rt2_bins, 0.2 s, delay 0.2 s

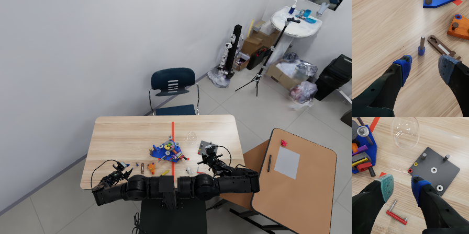R 262 -215 208, 73 25 -64, 33 -95 0, 20. L 212 293 83, 64 -55 -53, -65 -76 -1, 33. Camera -172 -30 1359, 53 0 -85, -1 -100 -1

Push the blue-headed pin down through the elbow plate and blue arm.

0 128 128 128 128 128 128 198 130 129 124 126 125 128 161
